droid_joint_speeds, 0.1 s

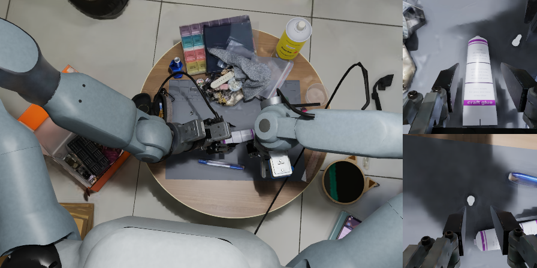R joints -123 -56 63 126 -18 20 -43, 277 -167 53, -5 -2 -100, -26 97 -1, 29. L joints 141 66 -65 -123 -90 -7 -22, 319 -93 57, 23 -68 -70, -95 -32 0, 46. Camera 142 -20 1064, 17 2 -99, 12 -99 0

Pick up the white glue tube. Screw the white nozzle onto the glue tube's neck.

[0.00, 0.05, -0.05, 0.03, -0.28, 0.12, 0.09, 0.71, 0.06, 0.05, -0.02, 0.06, 0.00, -0.01, -0.01, 0.54]
